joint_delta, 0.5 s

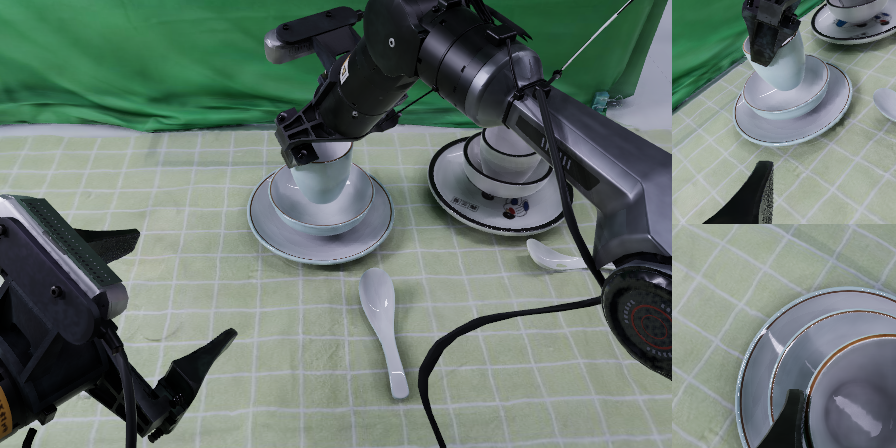R joints 32 138 -134 -3 53 -2, 501 39 129, 43 31 -84, 58 -82 -1, 72. L joints -25 54 -18 45 -14 -21, 260 144 178, 77 -52 -37, -62 -73 -29, 99. Camera 16 34 508, 69 -2 -72, 0 -100 3

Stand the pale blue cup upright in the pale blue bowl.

R501498481481499528483 L500500500500500500501
